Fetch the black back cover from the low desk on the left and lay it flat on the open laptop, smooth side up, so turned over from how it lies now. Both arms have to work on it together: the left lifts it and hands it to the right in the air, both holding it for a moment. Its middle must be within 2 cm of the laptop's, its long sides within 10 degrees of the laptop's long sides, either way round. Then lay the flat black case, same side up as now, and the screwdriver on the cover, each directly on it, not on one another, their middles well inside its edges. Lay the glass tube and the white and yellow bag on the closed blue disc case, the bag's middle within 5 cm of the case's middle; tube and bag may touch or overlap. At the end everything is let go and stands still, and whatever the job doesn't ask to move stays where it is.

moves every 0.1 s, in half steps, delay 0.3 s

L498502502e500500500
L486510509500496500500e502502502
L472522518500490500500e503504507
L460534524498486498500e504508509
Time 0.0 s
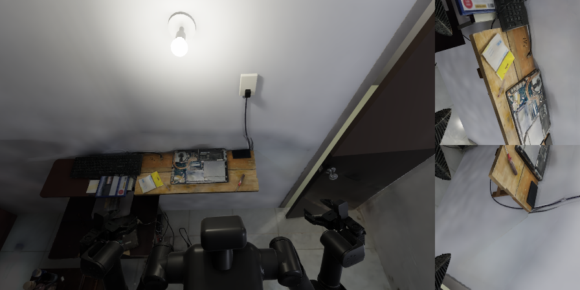C556 R610772348463557573590501544095e603784251 L394775338530559575593500463095e408785241

L449546530498484498500e505510513
L439560536496480499500e507512516
L432576539494476499500e508514518
L430592540492476498500e510514521
L429610538490474500500e512516521
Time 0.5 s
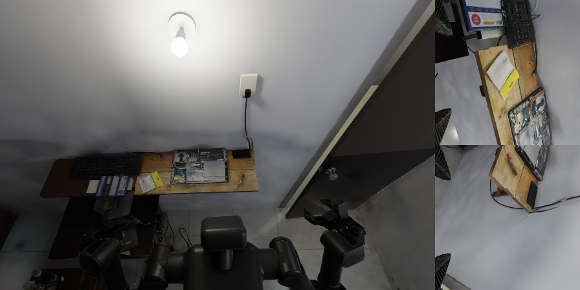C556 R610772348463557573590501544095e603784251 L384783343520560577597500475095e409787243

L431624534487472503500e513516523
L437638527483474505500e513518523
L444648521480476508500e515518528
L452656514477476511500e517518528
L464660507475478513500e517518528
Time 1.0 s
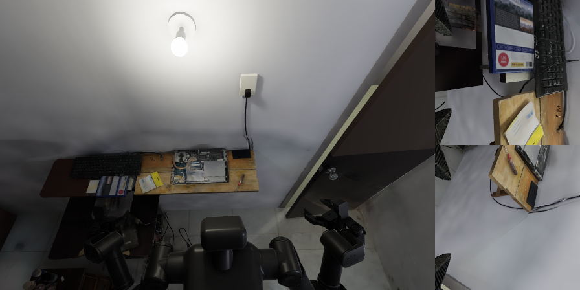C556 R610772348463557573590501544095e603784251 L366806352501566575600501497095e411790248

L474660497472480517500e517516528
L484656488472484518500e518516528
L493648484471488522500e518516528
L498634479472492527500e518514528
L507620477472496527500e521514527
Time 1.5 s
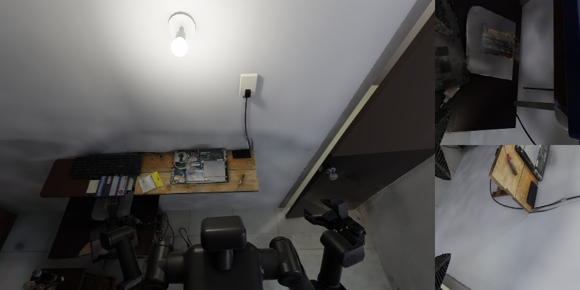C556 R610772348463557573590501544095e603784251 L351845354475578557597517519095e415794254

L510606473473498529500e519512527
L513588478475502530500e519510527
L516574481477506530500e517510524
L517556485481508531500e518508522
L517544487482508529500e516508520
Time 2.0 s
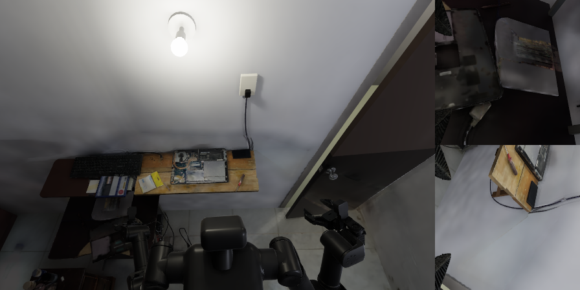C556 R610772348463557573590501544095e603784251 L349879347448579532586549518095e420798261

L516534491484510527500e514506519
L515522497489510524500e513506515
L517516497492510521500e512504513
L512510501492508517500e508504510
L510508502496506511500e506502509
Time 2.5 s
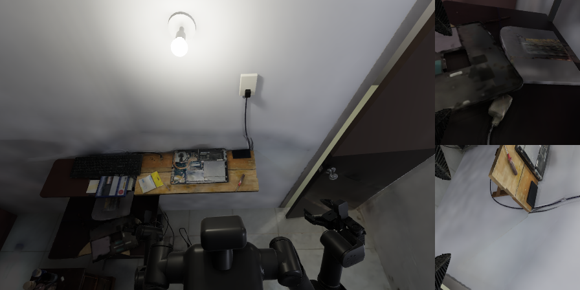C556 R610772348463557573590501544095e603784251 L351890343429566525569572503095e424800266

L507502504498504508500e503502505
L504502501e502500502
hold
hold
hold
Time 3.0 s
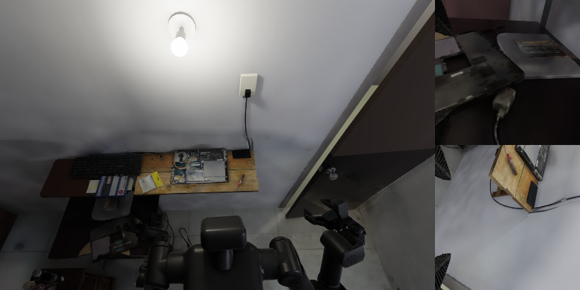C556 R610772348463557573590501544095e603784251 L353892342423559526560580496095e426800268

hold
L506508501500500500489
L510518502500500500489
L514526503500500500479
L512528502500498500484
L510530502498498500479
L507530504498500502485e496498530
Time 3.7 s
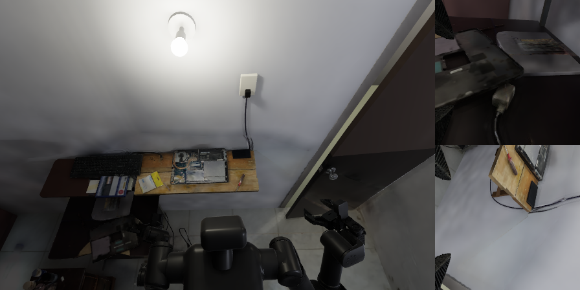C556 R610772348463557573590501544095e603784251 L354894343423558526560580496085e427800270

L507528506500500502479e495496532
L503526507500500502485
L501516504500500500490
L497512503
L491510504
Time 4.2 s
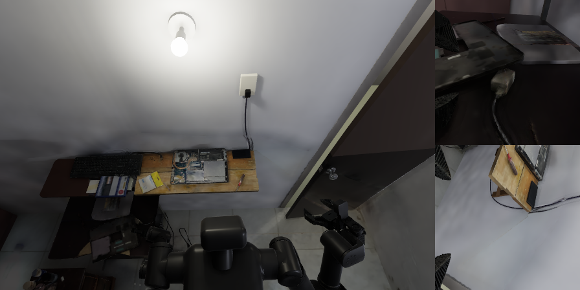C556 R610772348463557573590501544095e603784251 L356901343422558525559581496056e427801277

L487510503
L487508505
L482506506
L479506504
L477506501
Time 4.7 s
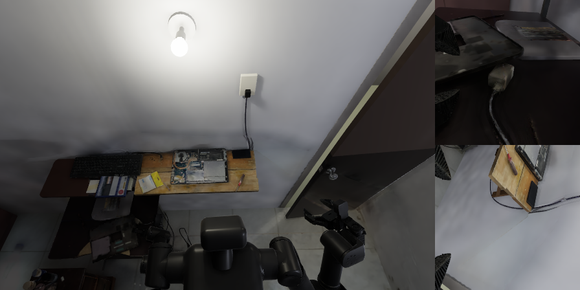C556 R610772348463557573590501544095e603784251 L355904345422558525559581496050e427800282

L477508501
L490510498498498498490
L502512492498498498490
L512506490499498504475
L516500491500498510479
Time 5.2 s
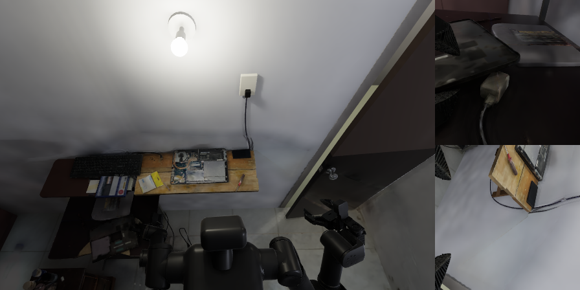C556 R610772348463557573590501544095e603784251 L349904347422557526558581497048e426798288

L513492497501498513464e506500509
L506484501503498513473e503498507
L499476506503502517484
L502482500503500515487
L506484499502498511489
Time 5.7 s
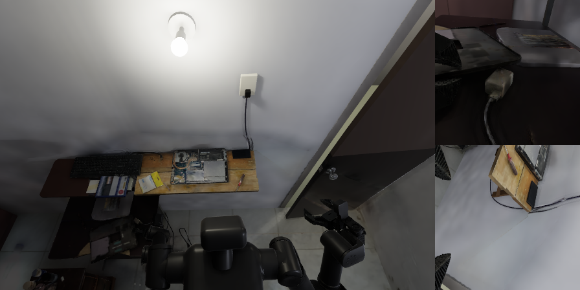C556 R610772348463557573590501544095e603784251 L351904346417551524552585499015e428798292

L506482499502498509491
L508482500502500509491
L507486495502500511492
L507486495502498511493
L507482497502498509493
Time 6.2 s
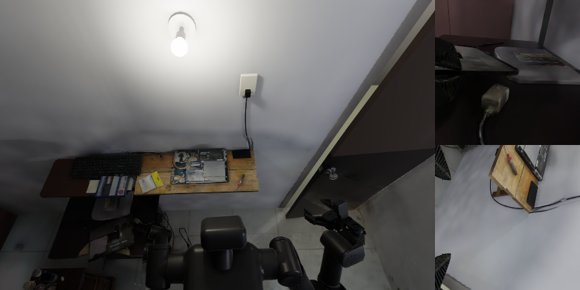C556 R610772348463557573590501544095e603784251 L351898346412539525541591502008e429798293

L504474501502498511494
L505472497502500511494e495506476
L507472497502500511494e494506472
L504474501502502509494
L504476499502500509493
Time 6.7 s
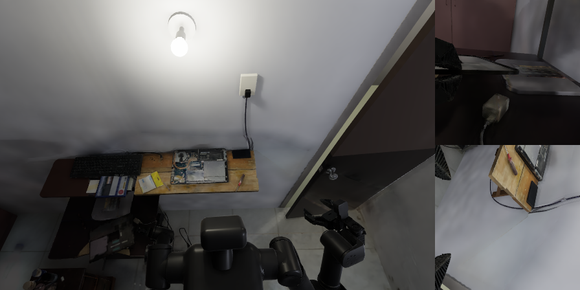C556 R610772348463557573590501544095e603784251 L353893345408531524533594504007e431799292

L503470497502498511493
L505470497500498510493
L506476499501500506493
L502488498
L498496498
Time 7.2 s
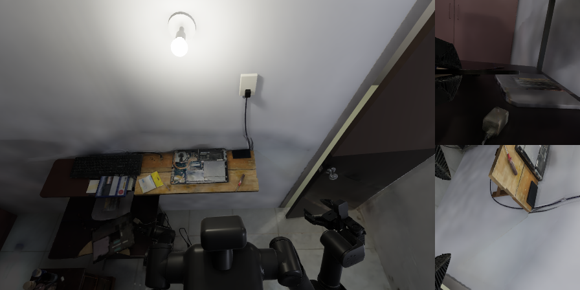C556 R610772348463557573590501544095e603784251 L354886345406523524525597506007e431800287

L496496499
L496494499
L496494501
L496496499
L496498499
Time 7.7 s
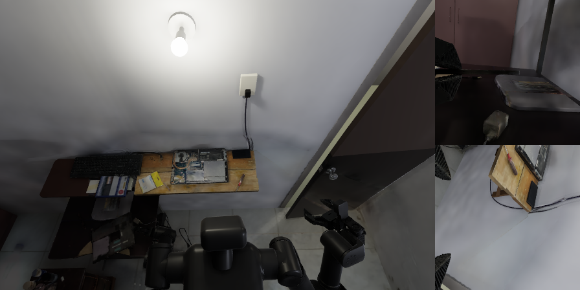C556 R610772348463557573590501544095e603784251 L355885345406522524524597506007e431800285

hold
hold
hold
hold
L499496496499502504493e501500496
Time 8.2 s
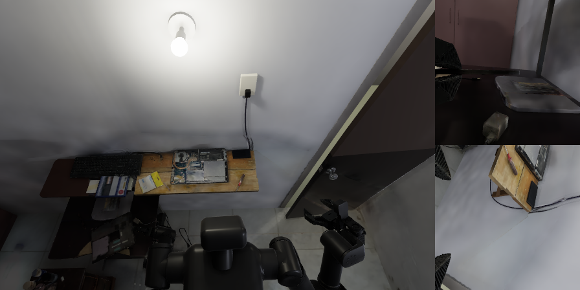C556 R610772348463557573590501544095e603784251 L355884345405522524524597506007e431800285

L498484481496504511493e502504482
L495472458490508520493e505508458
L494458440486510528494e505508436
L496444423482512537494e505506419
L499422416478516544494e506502405
L507404409477518550494e507496391
L516384407480518555494e508488385
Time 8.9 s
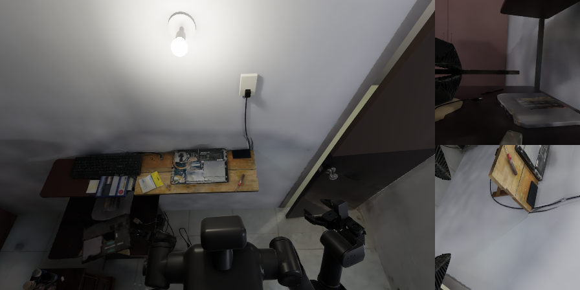C556 R610772348463557573590501544095e603784251 L353875338405505530505600498007e431801275

L527372412480518557494e508478385
L538364418481518559494e508470387
L548362426484520558494e506464395
L555370434484518554494e506458403
L559386443485516550494e506458415
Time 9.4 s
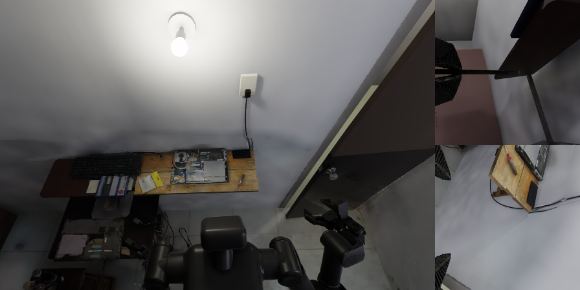C556 R610772348463557573590501544095e603784251 L357844320420466549454588485007e433799250

L555406454489514543494e506462434
L542432466491510531494e505468450
L525460477494506517494e502480470
L509486488e503490486
L499498494
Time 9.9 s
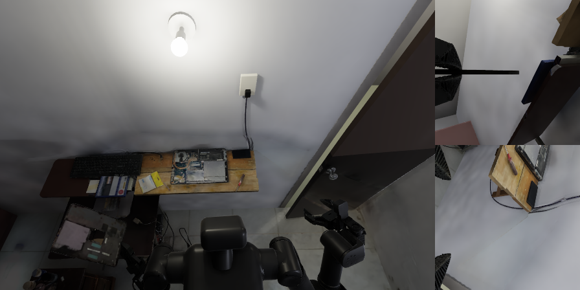C556 R610772348463557573590501544095e603784251 L372813308451442565418556488007e434790230

hold
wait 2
L500496502502500500494e502502502
L502484511503502507494e499504506
L505464526503504515494e496506511
L509446537505508524494e490508516
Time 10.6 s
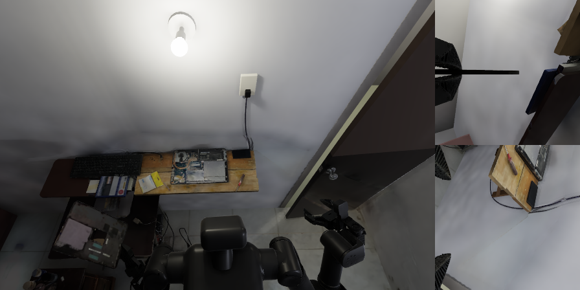C556 R610772348463557573590501544095e603784251 L374810306456441567415552489007e434788227

L511430545508510530494e486510519
L518418551507510536494e482512525
L523410554507510542494e482512527
L530406553508508549494e479514532
L536406553507508553494e478514536
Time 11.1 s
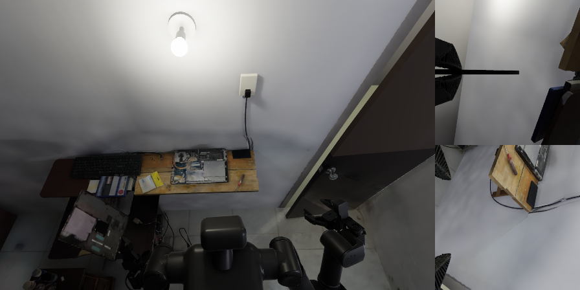C556 R610772348463557573590501544095e603784251 L376800313470433568407538496007e433789229

L542410552507506555494e478514536
L545418548506504557494e475512540
L549426547506502559494e475512540
L548436545506500560494e475510540
L542446542504496560494e475508540
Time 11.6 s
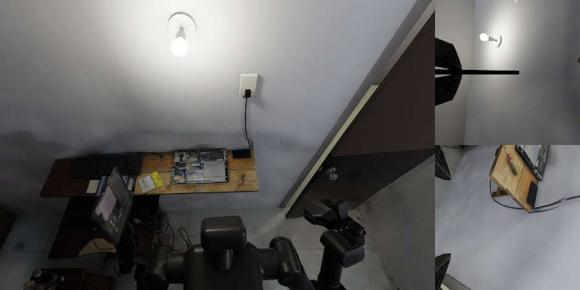C556 R610772348463557573590501544095e603784251 L388776328514426565401488507007e427792237

L536458540504494560494e476506538
L528470541502490556494e476504538
L522480541501488553494e478504536
L512488537500488549494e481502533
L501492535501486545494e481500531
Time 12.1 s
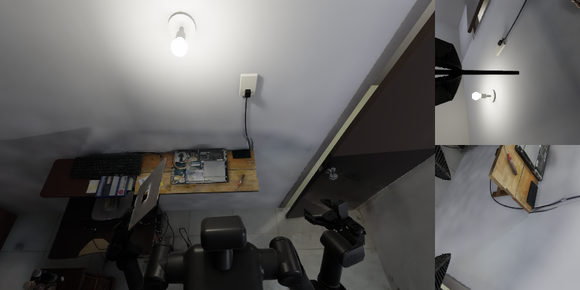C556 R610772348463557573590501544095e603784251 L401764339548441565419441507007e422794246

L493494533500486541494e484500529
L487496530499486535494e486500526
L486496526500488529494e487498522
L485496521502490521494e488498518
L486496516501492515494e493498513
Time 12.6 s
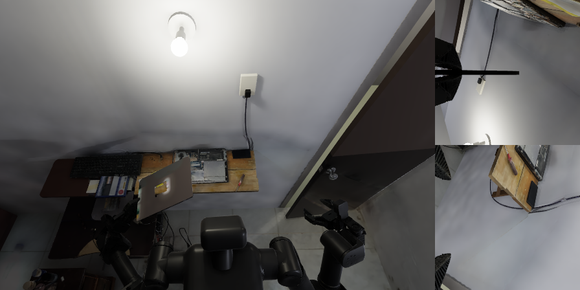C556 R610772348463557573590501544095e603784251 L405764350562472573456410503007e417795254

L490494508500494508494e496500507
L493492503e499500504
L496492499
L498494500
L498496500
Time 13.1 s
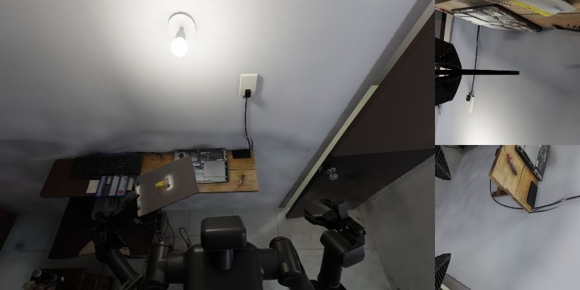C556 R610772348463557573590501544095e603784251 L403765354561483578471404502007e415794257

L498496500
L498496500
hold
hold
hold
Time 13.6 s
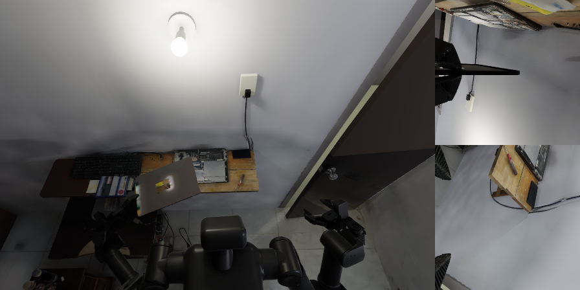C556 R610772348463557573590501544095e603784251 L403765354560483578471404502007e415794258

hold
hold
hold
R500502502e500500502
R499508512501498494500e499502504
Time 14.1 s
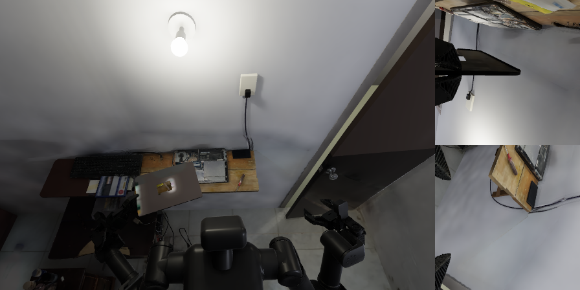C556 R610772348463557573590501544095e603784252 L403764354560482578470405502007e415794258

R501514525502496488500e498506510
R496522536501494486500e497508514
R492528549502494482500e496510520
R485530560505490477500e493512521
R473530570508486473500e489514522
R463528578511484470500e488516526
R447526585515480468500e486518528
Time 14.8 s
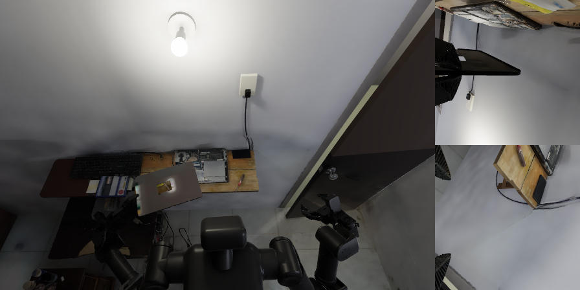C556 R610777355468560573588491546095e603786254 L403764354560482578470405501007e415794258

R430520589517476467500e484518529
R409514591522474466500e483518533
R385504590526470467500e481518533
R362496583529466469500e479518532
R339486572533464470500e479516532
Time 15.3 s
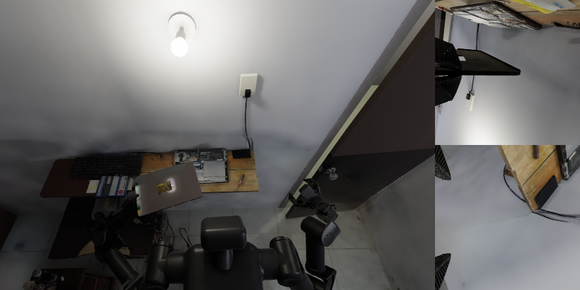C556 R599783378476559577570456556095e599790261 L403764354560482578470405501007e415794258

R316478557537460471500e477516530
R296470536540456476500e478514528
R285466512541454480500e476514526
R277464483541452482500e477512524
R276462457540450486500e479510524
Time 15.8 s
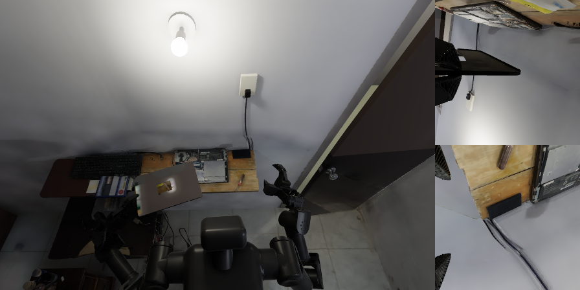C556 R561779397467542585535422552095e594794269 L403764354560482578470405501007e415794258

R282460431539450492500e479510520
R298464412536452495500e482508519
R314468395533454497500e482506517
R338474388531456498500e485506513
R361478385527460500500e487504512
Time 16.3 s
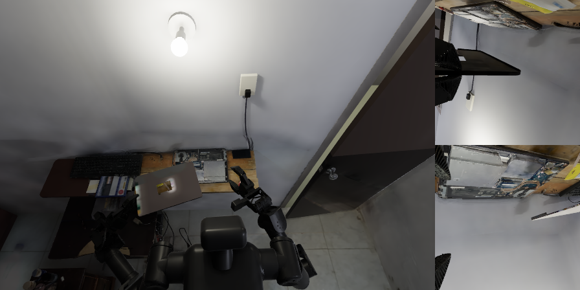C556 R506768388436517575506404526095e589796274 L403764354560482578470405501007e415794258

R389484395520466500500e490504510
R414486406516470501500e490504508
R441492432512478502500e493502505
R466496460508488502500e495502503
R487498485e498500502
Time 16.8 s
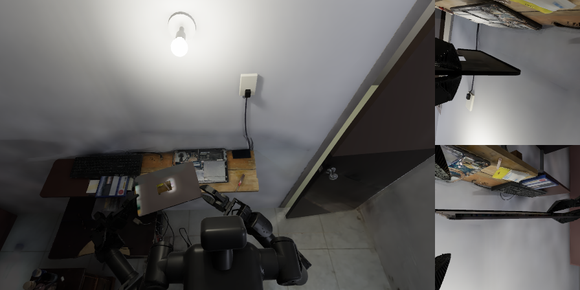C556 R470762361414502551499400503095e586798277 L403764354560482578470405501007e415794258

R497498495
hold
hold
hold
R498498498500500500460
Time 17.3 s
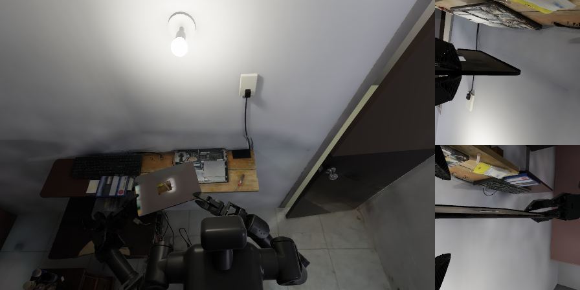C556 R464761354410499544500400498095e585798278 L403764354560482578470405501007e415794258

R498498498500500500460
R500498500500500500460
R500500500500500500460
R500500500500500500460
R500500500500500500460
R500500500500500500460
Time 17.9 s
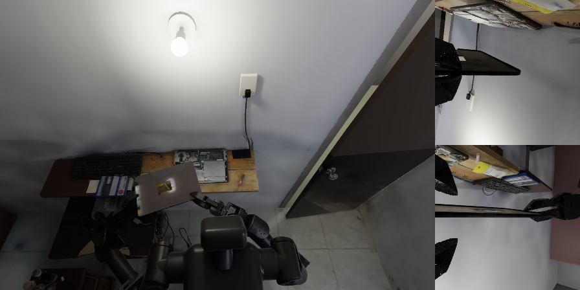C556 R464761353410499544500400498056e585798278 L403764354560482578470405501007e415794258

R500500500500500500474
R500498500500500500488
R500498500500500500494
R500498500500500500494
R500496500500500500494
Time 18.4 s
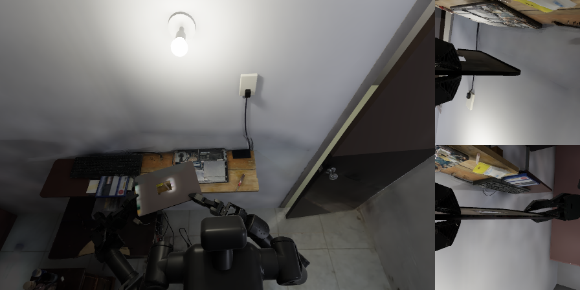C556 R464761353410499544500400498007e585798278 L402764354560482578470405501007e415794258

hold
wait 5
L502500500500500500536
L502500500500500500536
L500498500500500500529
L500496500500500500512
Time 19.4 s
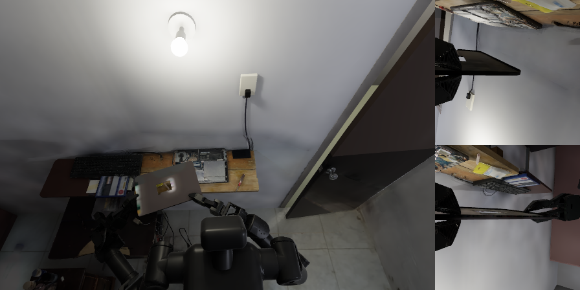C556 R464761353410500544499400498007e585798278 L403764354560482578470405501007e415794258

hold
hold
hold
hold
R524530550498514502494e506498493
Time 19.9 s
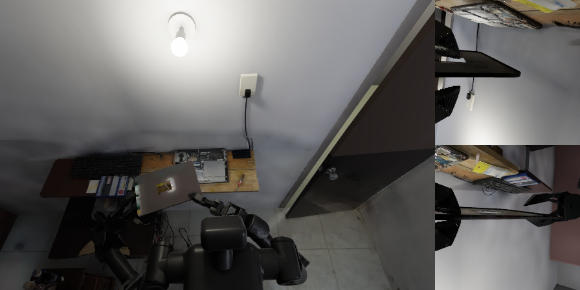C556 R464761353410499544500400498007e585798277 L403764354560482578470405501041e415795258

R590592654493542503494e514496481
R664654719488564499494e522492472
R620614638491542496494e517494479
R585576573495526495494e511496486
R540530531500512498494e504498493
R525524518498506498494
R498504498
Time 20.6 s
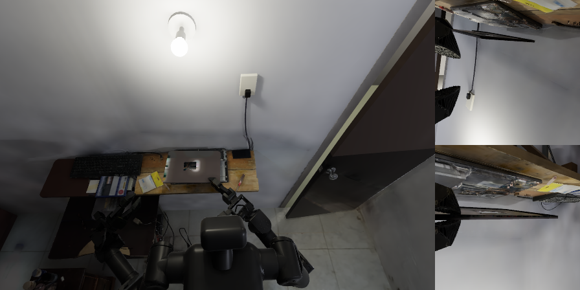C556 R488781386429500571502400502007e588797274 L403764354560482578470405501041e415794257

R500504500
hold
hold
hold
R500510502497502497494
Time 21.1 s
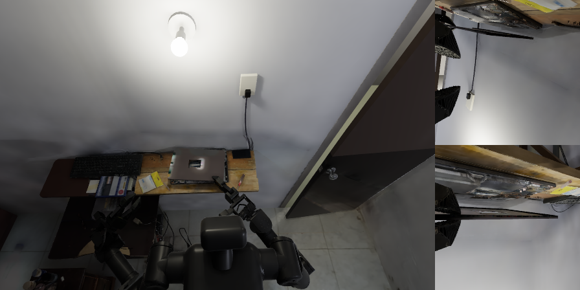C556 R492784389432500574502400502007e588797273 L403764354560482578470405501041e415794257

R499516504495502497494
R497514503492502498494
R495516505492502498494
R495504505496502499514
R497498503498502500514
R497498505490500490526
R492498507480500479519
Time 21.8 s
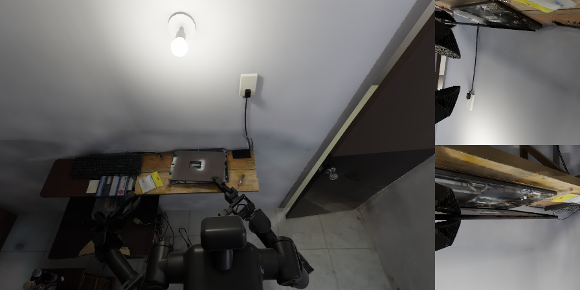C556 R491788390433506574499400507007e587797274 L403764354560482578470405501041e415794257

R490486510478500479526
R487484512478498479519
R490490510478498477513
R492496507480500477505
R493502505480500479500e489490571
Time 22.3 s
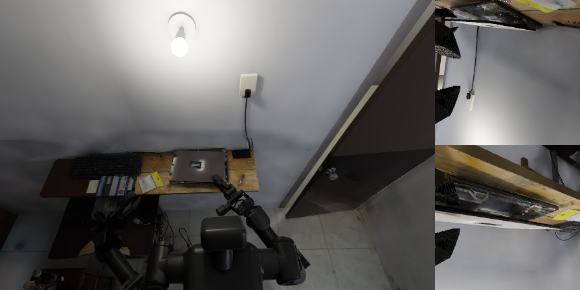C556 R490790391436528572484404523039e584798280 L403764354560482578470405501041e415794257

R493506503478498479500e490484578
R497508503479498475500
R497508505479498475500
R501500496488498487500
R509492488e522490511
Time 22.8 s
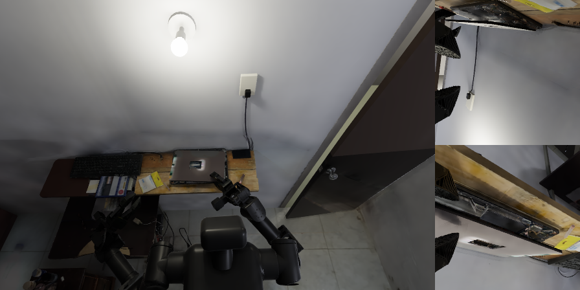C556 R490793391445556562464417543047e581796296 L403764354560482578470405501041e415794257

R519500477e536492495
R521504476
R514506484
R513508486
R516506483
